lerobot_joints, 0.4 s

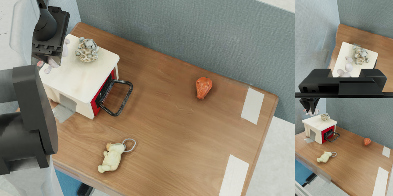R joints 35 112 99 -60 6 18, 330 228 151, 30 8 -95, 28 -96 1, 23. Camera 1 -162 846, 43 20 -88, 43 -90 0
{"j1.pos": 35.2, "j2.pos": 111.8, "j3.pos": 98.7, "j4.pos": -60.0, "j5.pos": 6.1, "j6.pos": 18.1, "grip.pos": 31}

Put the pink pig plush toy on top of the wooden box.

{"j1.pos": 35.2, "j2.pos": 113.0, "j3.pos": 93.1, "j4.pos": -52.5, "j5.pos": 6.8, "j6.pos": 18.8, "grip.pos": 23}
